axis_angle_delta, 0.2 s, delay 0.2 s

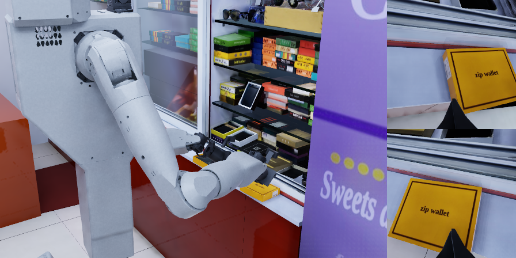R 610 -140 93, 58 48 -66, 45 -86 -23, 0. L 563 2 93, 76 -19 -62, 2 -95 32, 0. Base. Camera -339 -1432 883, 41 84 -34, 90 -44 0

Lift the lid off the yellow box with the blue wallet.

right position: 0.3 -2.1 0.1; rotation: 0.08 0.26 0.96 1.2
left position: 1.3 -1.5 0.6; rotation: 0.79 0.25 -0.56 5.1
base: 0.0 0.0 0.0
